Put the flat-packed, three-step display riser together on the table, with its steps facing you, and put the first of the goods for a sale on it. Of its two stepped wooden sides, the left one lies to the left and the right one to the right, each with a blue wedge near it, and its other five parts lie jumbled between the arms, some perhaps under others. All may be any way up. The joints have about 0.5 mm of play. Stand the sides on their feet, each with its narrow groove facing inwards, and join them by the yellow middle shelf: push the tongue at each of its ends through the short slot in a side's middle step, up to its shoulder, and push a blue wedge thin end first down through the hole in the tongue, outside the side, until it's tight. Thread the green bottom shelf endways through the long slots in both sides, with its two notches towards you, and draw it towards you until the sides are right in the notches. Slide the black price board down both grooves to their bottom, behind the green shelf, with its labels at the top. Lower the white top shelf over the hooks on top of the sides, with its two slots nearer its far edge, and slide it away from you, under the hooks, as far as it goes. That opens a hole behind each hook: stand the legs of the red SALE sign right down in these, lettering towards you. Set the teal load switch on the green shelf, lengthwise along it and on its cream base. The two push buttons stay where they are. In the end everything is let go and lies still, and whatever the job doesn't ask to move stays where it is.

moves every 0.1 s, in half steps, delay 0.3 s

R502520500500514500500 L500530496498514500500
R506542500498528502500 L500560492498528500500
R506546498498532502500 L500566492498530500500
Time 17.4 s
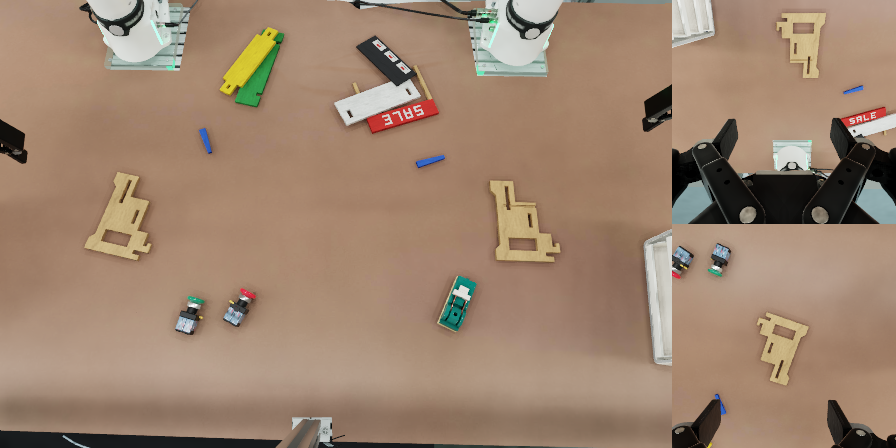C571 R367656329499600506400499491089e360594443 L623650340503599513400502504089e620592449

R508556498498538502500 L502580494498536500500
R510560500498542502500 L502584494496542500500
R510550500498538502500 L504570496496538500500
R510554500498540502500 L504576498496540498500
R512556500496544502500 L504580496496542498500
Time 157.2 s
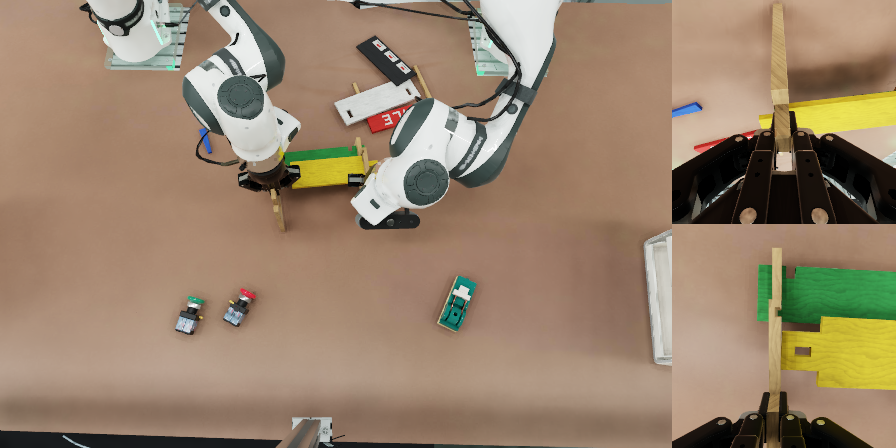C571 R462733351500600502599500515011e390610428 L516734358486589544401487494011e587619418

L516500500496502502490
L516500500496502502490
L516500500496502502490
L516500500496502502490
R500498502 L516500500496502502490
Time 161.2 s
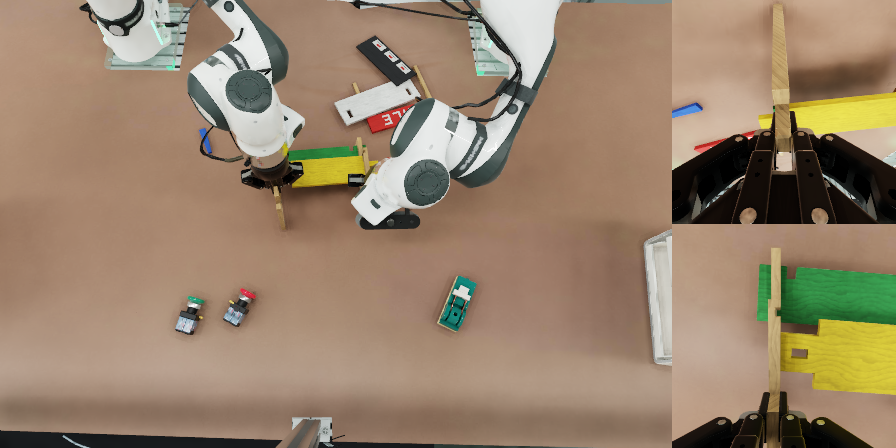C571 R464733352498600501599502517011e391610429 L516734358486589544401487494011e587619418

R506504500 L514498502
R506504500 L514500502
R504502502502508498490 L514500502
R504502502502518496490 L514500502
R510502502502516496490 L514500502
R512502498500512496490 L514500502
R514502496500506498490 L512500502
R518504496 L512500502
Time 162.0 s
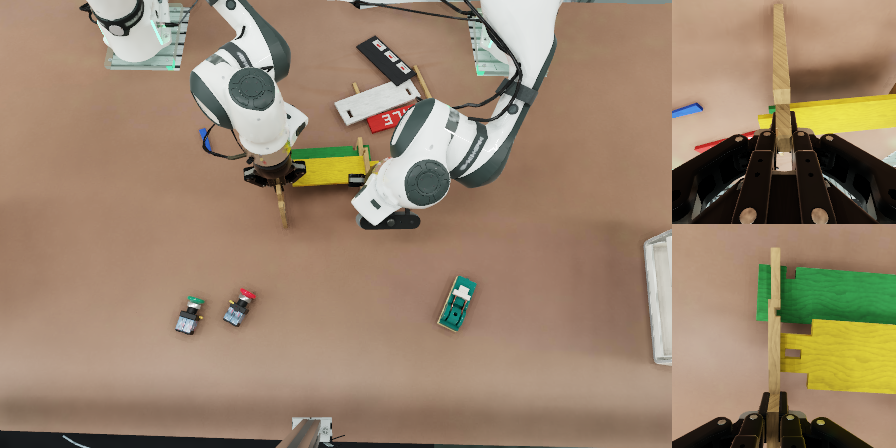C571 R465732353498600501599501513011e391610429 L516734358486589544401487494011e587619418

R518506494 L514500502
R516508492 L514498502
R510506490 L512500502
R512506490 L512500502
R510504492 L512498502
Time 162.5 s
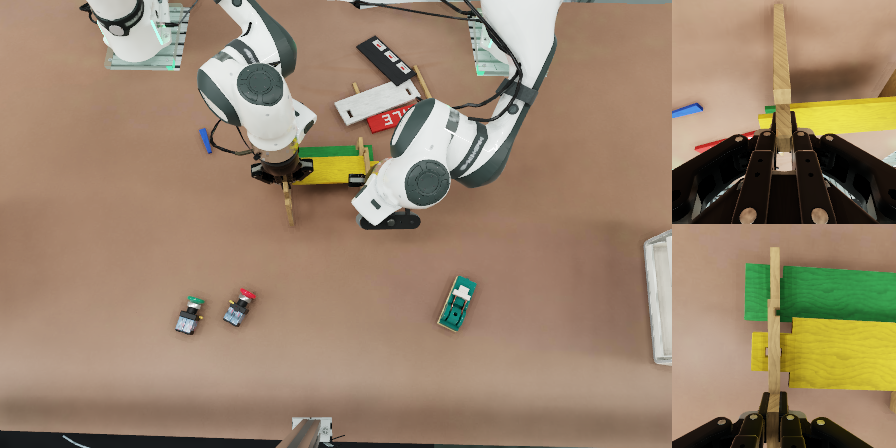C571 R469732355499600500599501511011e392610429 L516734358486589544401487494011e588619418

R506504492 L512498502
R510504494 L512498502
R514502494 L512498502
R512502494 L512498502
R512502494 L512498502
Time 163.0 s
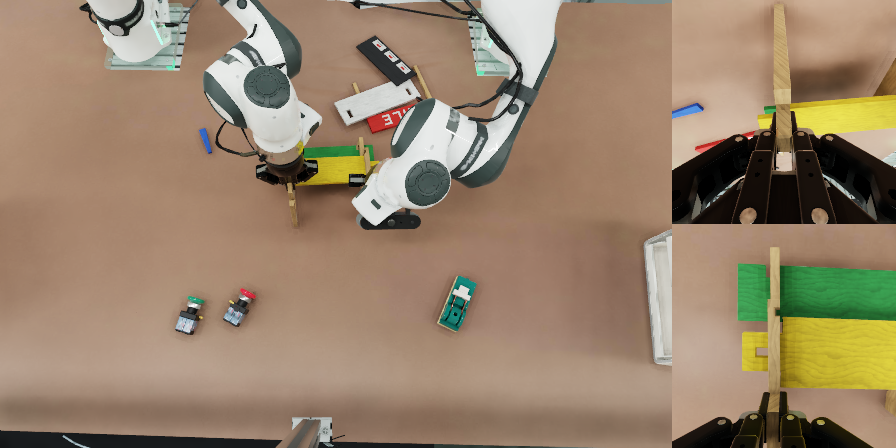C571 R471733354499600501599501510011e394612429 L516734358486589544401487494011e588619418

R512502494 L512498502
R512502494 L512498502
R512502494 L512498502
R512502494 L512498502
R512502494 L512498502
R512502494 L512498502
R508504494500502498490 L506500502496500498490
R504508496500504496490 L500500502498500494490
R500510496500504496490 L494502502498500490490
R498512498500504494490 L488502500500498486490
R498512498500504494490 L488502500500498486490
R496512498500504494490 L486504500500500484490
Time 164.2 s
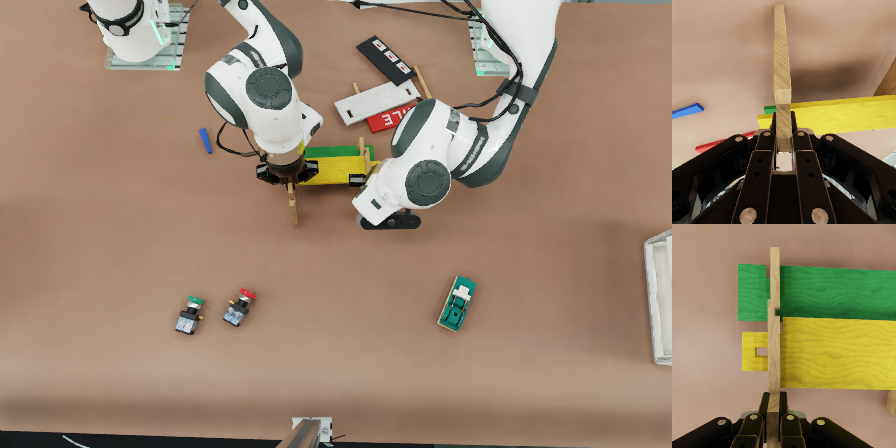C571 R472733355499600502600501509011e394612428 L516734358486589544401487494011e587619418

R494512500500506492490 L484504500500500484490
R496512500498506492490 L484504502502498484490
R496512502498506492490 L484506502502498486490
R498508502498504492490 L486506502500498490490
R500506502500504492490 L490506502500500492490
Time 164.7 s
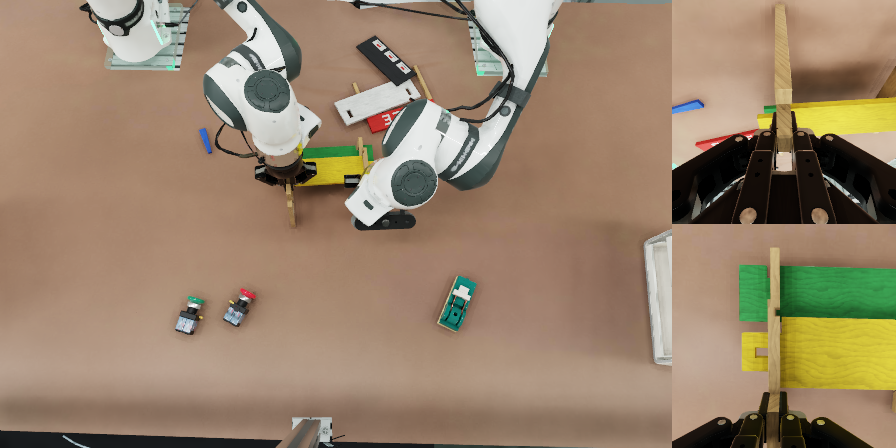C571 R470734354498600502600501508011e394612428 L515733358491589544400493493011e586621417

R502506502500504492490 L490506502498500494490
R502506504500504492490 L490506502498500494490
R502506504500504492490 L492506502
R502506504500504492490 L492506502
R502506504500504492490 L492506502
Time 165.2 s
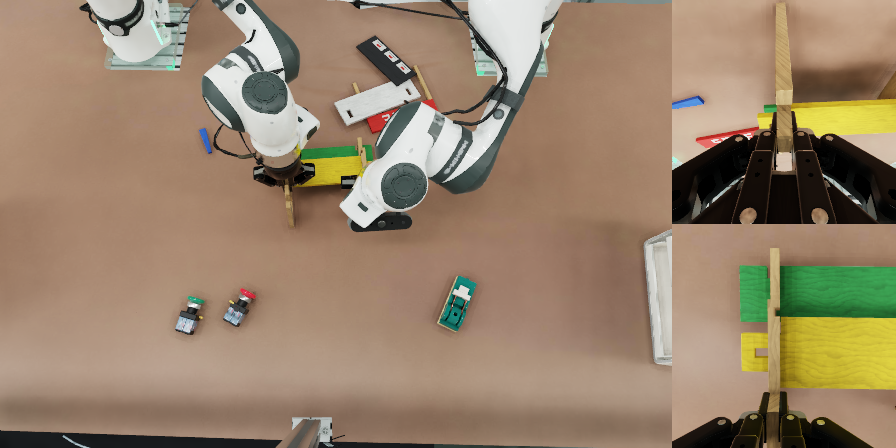C571 R470735354499600502600501507011e394612428 L514733358493589546400496493011e584623416

R502506504500504492490 L492506502
R502506504500504492535 L492506502498500494535
R502506504500504492535 L492506502498500494535
R502506504500504492535 L492506502498500494535
R490508504500502496522 L496502502498500494525
R480508500500502500508 L506494498498500496512
R478506498 L514486494
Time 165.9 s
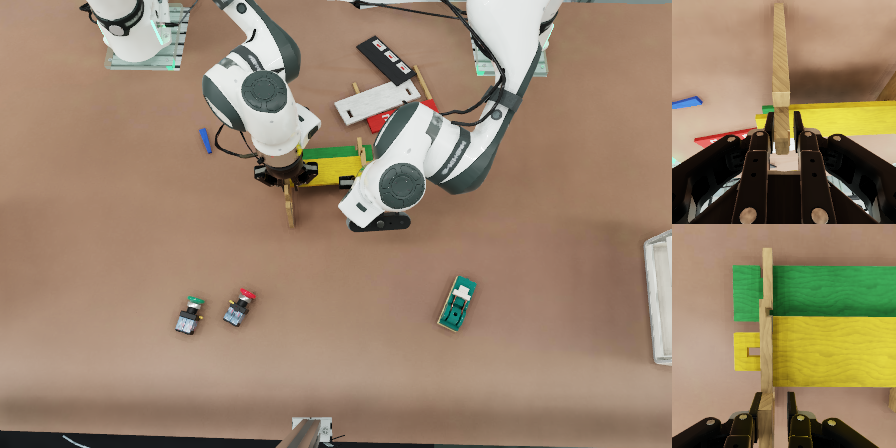C571 R472734354501600502600499507031e394612428 L513734358493589546400496492028e584623416

R480500496 L518486492
R484496496 L518488498
R490492498 L514490504
R496492502 L510490508
R498492502 L508492510
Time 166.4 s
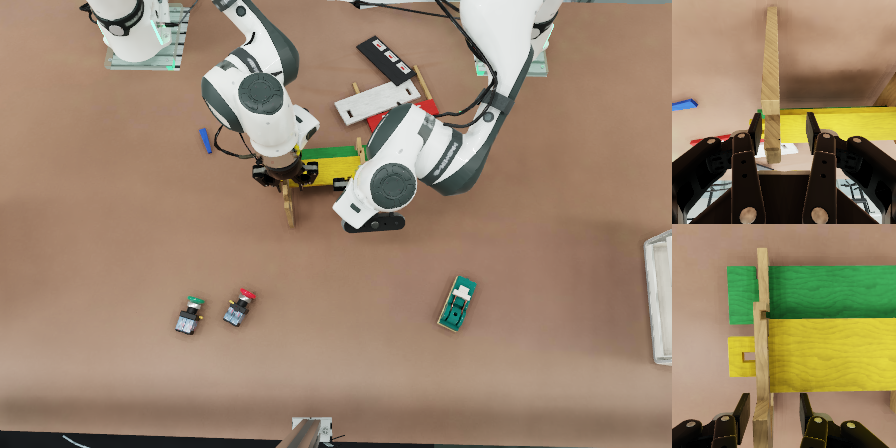C571 R471736355502600502600498505046e394612428 L511736358494589545400497492046e582625416

R498496502 L506494510
R496456502 L510458492
R496414502500500500500 L514422474502502500500
R486406506502512498500 L530406482500508498500
R478414508502522498500 L542406492500512498500
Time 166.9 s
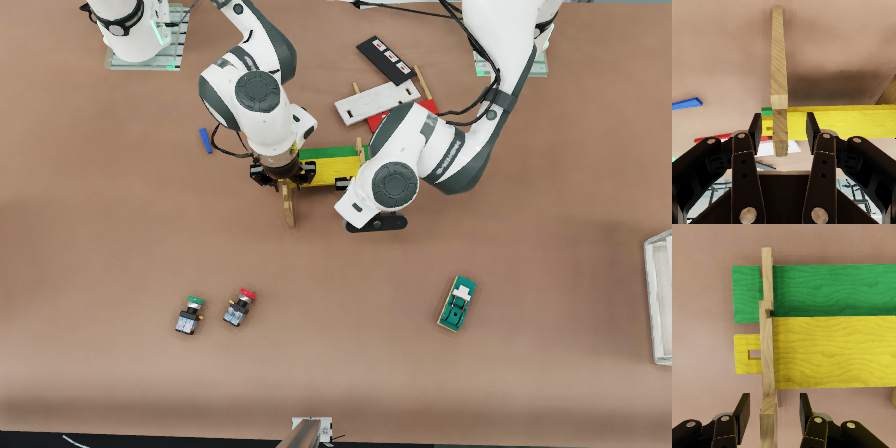C571 R470735354502600501600498505046e393611429 L513734358495589545400498493046e583624416

R474440510502526498500 L544426506500514498500
R468468510502532500500 L550440522500518498500
R468482512502536500500 L556452533500520498500
R468486512502540500500 L564454543502522498500
R468484510502542498500 L568454549500524500500
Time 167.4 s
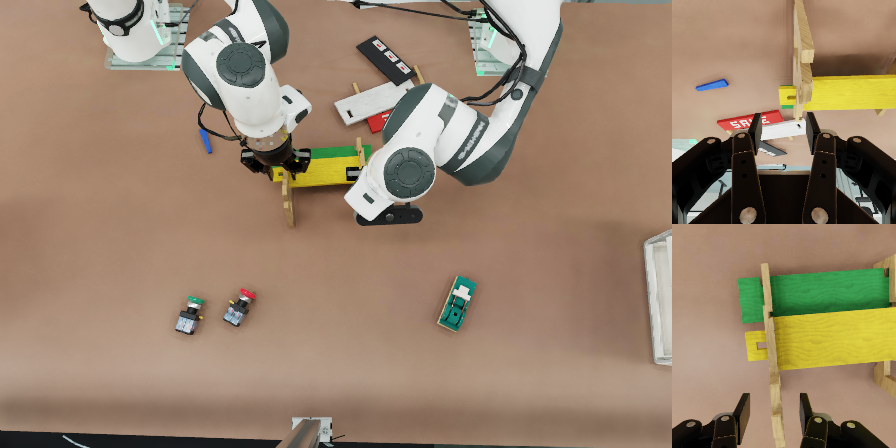C571 R469721355504600501600496498046e389605434 L519719356499589545400501496046e586619418

R470480510502542498500 L572452551498524502500
R472478510500542496500 L572452551496524502500
R472478510500542496500 L575452555494524504500
R472478510500542496500 L575454557492524504500
R472480510500540498500 L575456557492522506500
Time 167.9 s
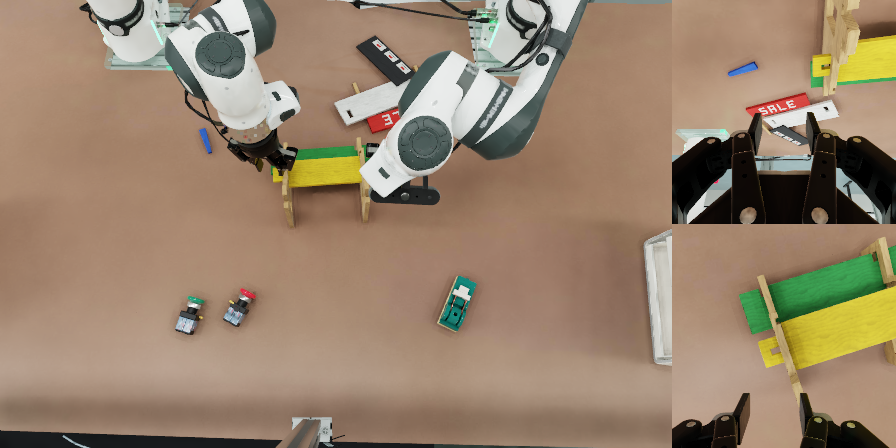C571 R462717357506600501596495474046e385601438 L531709363508589545400504509046e592610426

R474482510500540498500 L573460555488522508500
R474482510500540498500 L573464553484522510500
R476484510502542498500 L571468553480522512500
R476484510502542498500 L571470557476522514500
R476484510502542498500 L571472559474522516500
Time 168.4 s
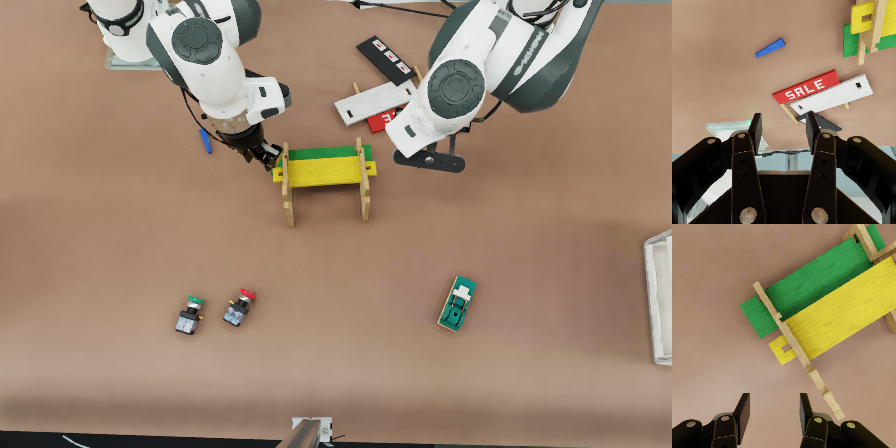C571 R456714359507600501587494451046e381597443 L545699373513590541402505521046e600599440

R476484510502540498500 L569472557472522516500
R474484512502544496500 L571476559468522518500
R472482514502548496500 L569480559462522520500
R478484510502540498500 L554486547466518518500
R476486512502542498493 L554486551464518520500
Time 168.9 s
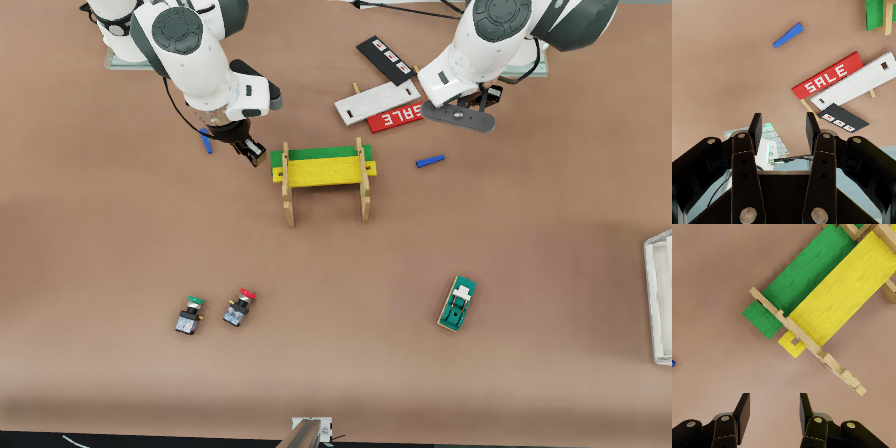C571 R451711362509600501573494432046e377595447 L559694384513595528405503532046e613591460

R474488514504546498493 L557486553460518522500
R480492510504538500493 L542486540466516520500
R476492512504542500500 L526488526476512516500
R474492514506546500500 L510486510484508512500
R468492516506554500500 L496488494490506508500
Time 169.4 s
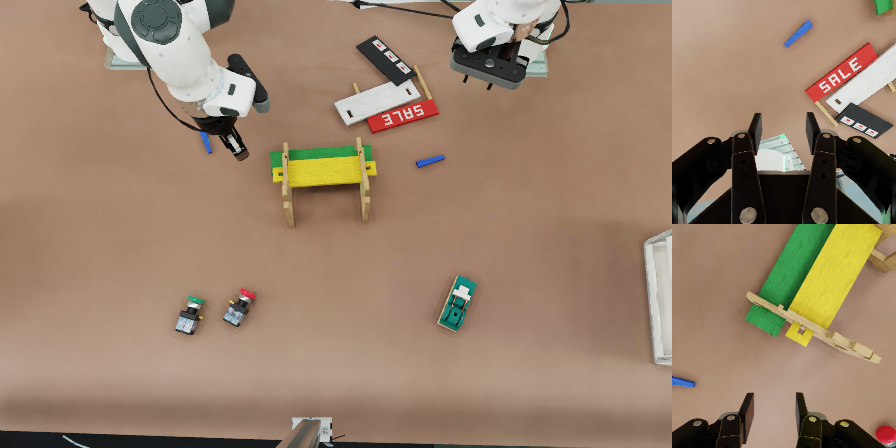C571 R446709364510599501552496415039e373593452 L570692394506599509408502540046e627591485

R464490518508556500500 L488490484494506506500
R460492520508558502500 L486490480496506504500
R460496522510558504500 L486490480496506504500
R460500524510558504500 L486492484498506504500
R460504526512558506500 L490492488
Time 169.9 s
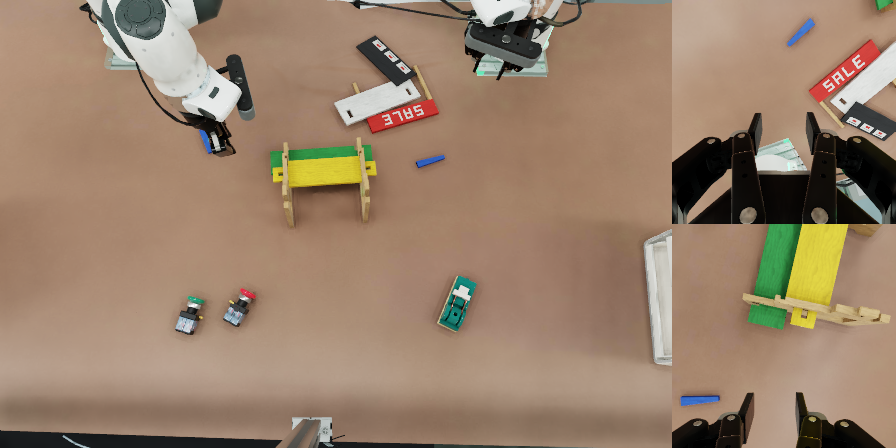C571 R441709367510599502529499404039e371591455 L574692398502600502409501541046e634594497

R460506526512558506500 L492494492
R460508526512558508500 L494496494
R462512528512558508500 L496500496
R462518528512558510500 L498502498
R464522530512558512500
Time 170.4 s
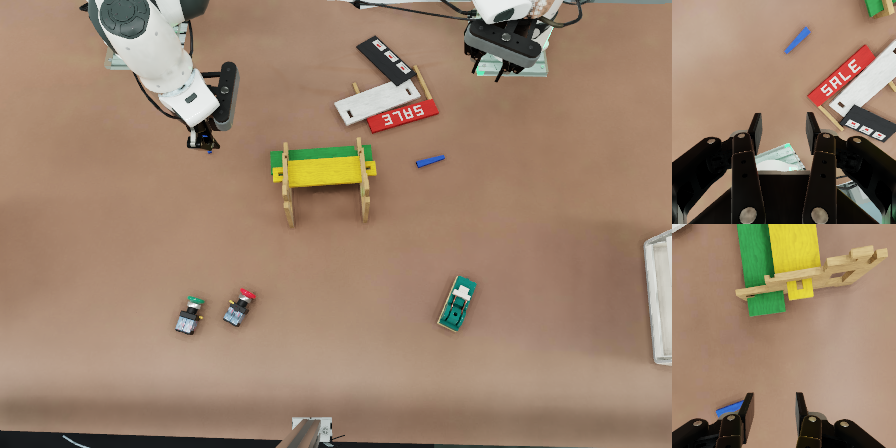C571 R432711373509599505490506401039e367590458 L573690396500600499410500544046e634594497

R464526530514556514500
R464530530514556516500
R464534530514556516500
R466542530512554518500 L502498504
R468550530514554520500 L502498504
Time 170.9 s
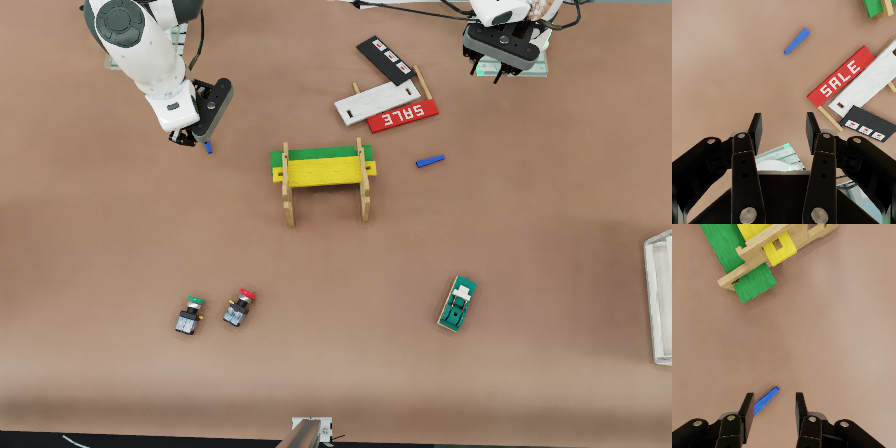C571 R425717379506599511455512411039e366590459 L572691396500600500410500544046e634594496

R470560530514552524500 L502498504
R472566528514552526500 L502498504
R474574524514548528500 L502498504
R478574518512540528500
R482570512510534526500
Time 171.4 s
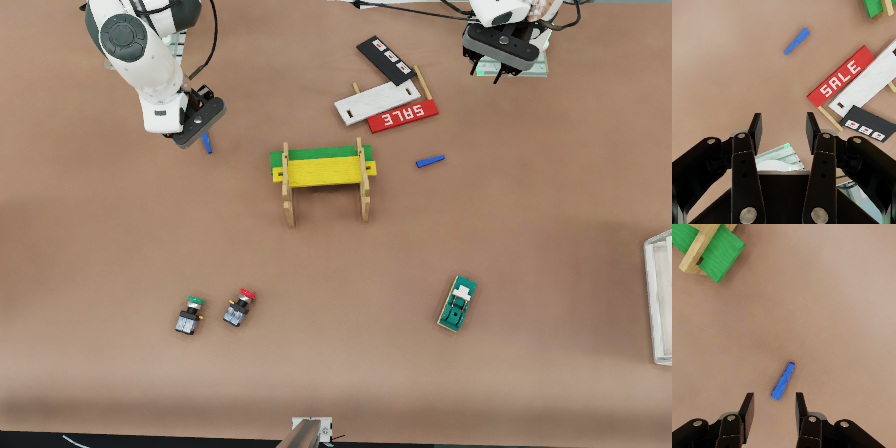C571 R418725388501598518427513433039e366590458 L572691396500600500410500544046e633594495

R490550500506522520500
R494542496504516518500
R496534492502514516500
R498532490502512516500
R498530488502510516500
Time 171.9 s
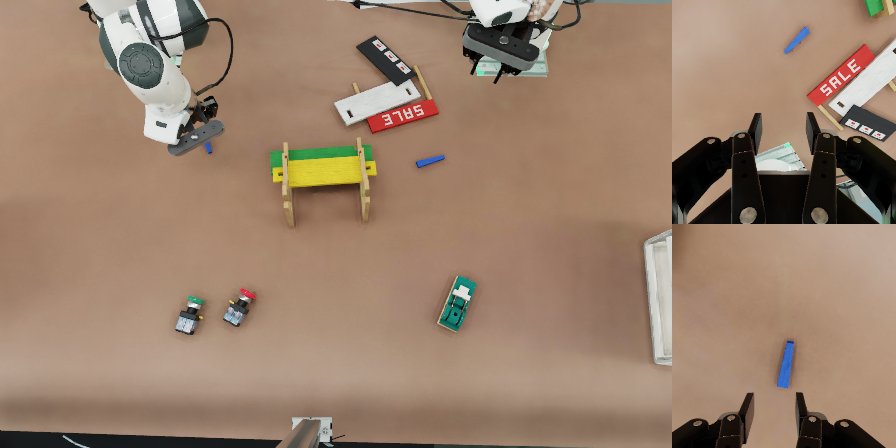C571 R414736395495596528412509453039e370592452 L572691396500600501410500544046e633594495

R498530488500510514500
R500528486500508514500
R500528484500508514500
R502528484500506514500
R502524482500506512500
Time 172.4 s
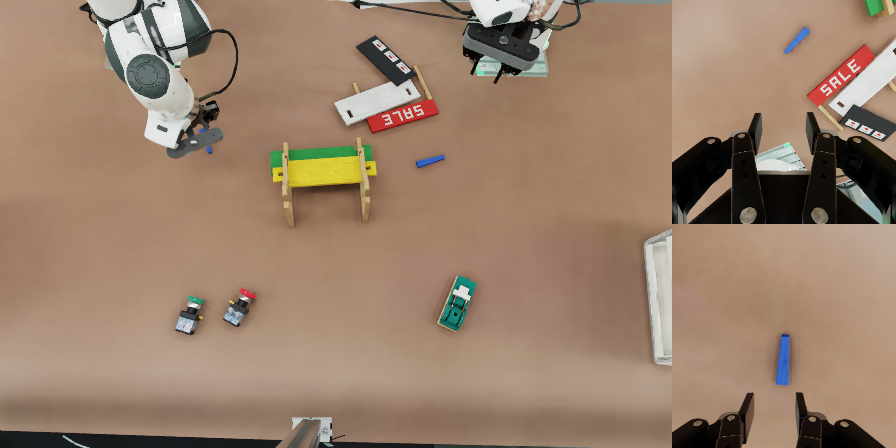C571 R413740397493595531408506460039e372593449 L572691396500600500410500544046e634594495

R504520478498502510500
R506514474498500510500
R508512472496500508500
R508510472496500508500
R508510472496498508500
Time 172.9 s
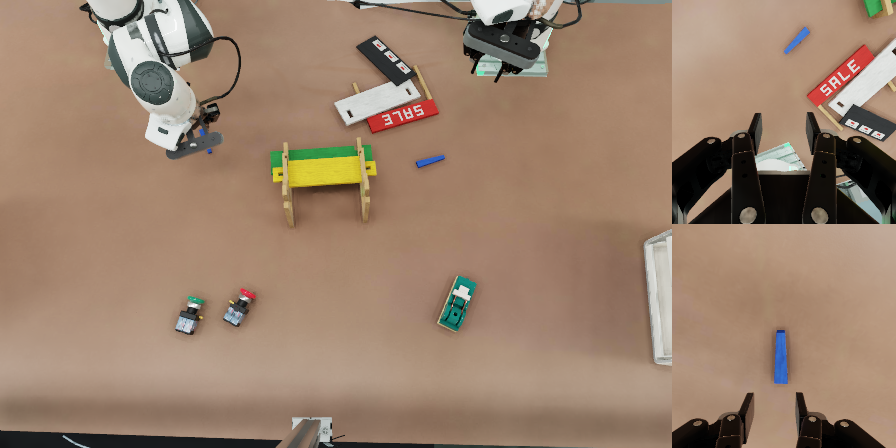C571 R411743399491594533407504464039e374594447 L572690396500600500410500544046e634594496

R508510476498498506500
R508508484
R504506492
hold
R496496500
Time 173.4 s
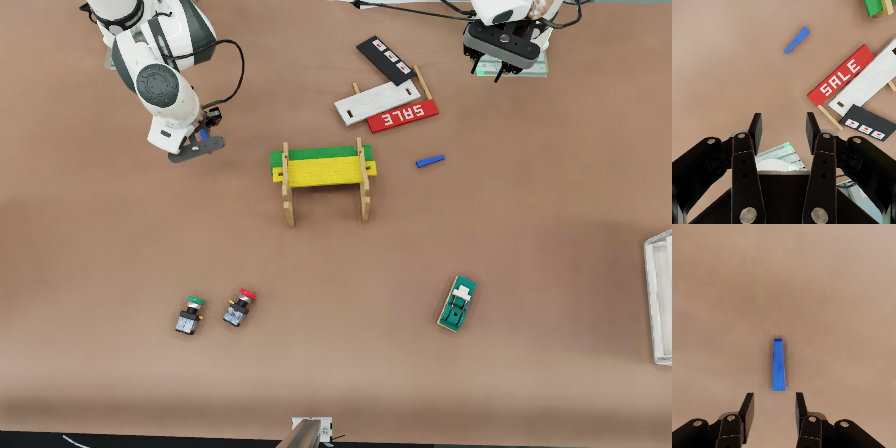C571 R412744396489594532407501464039e375595446 L572690396500600500410500544046e634594496

R494492502
R494492504
R494492504
R496492504
R498492504
